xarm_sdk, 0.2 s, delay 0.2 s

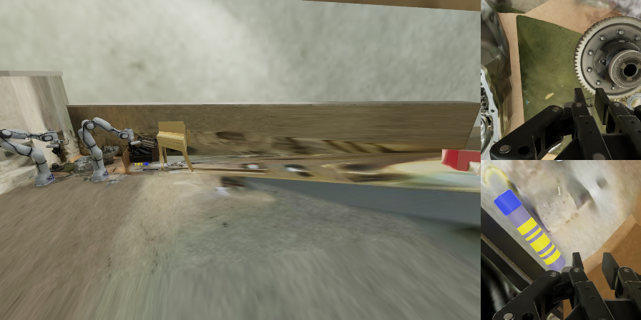R 243 -657 219, 2 -1 -100, -75 66 -2, 27. L 331 283 214, 0 0 -100, -1 100 0, 17. Camera -2819 -1555 1229, 92 -17 -36, -19 -98 0
right.set_servo_cartesian([242.7, -657.4, 219.2, -178.7, 0.1, -131.5])
right.set_gripper_position(258)
left.set_servo_cartesian([330.8, 282.7, 214.0, -179.8, -0.2, -179.6])
left.set_gripper_position(163)

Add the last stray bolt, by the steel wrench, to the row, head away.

right.set_servo_cartesian([237.7, -717.8, 100.0, -183.2, -0.1, -125.5])
right.set_gripper_position(255)
left.set_servo_cartesian([331.0, 282.9, 213.9, -179.9, -0.2, -179.7])
left.set_gripper_position(168)
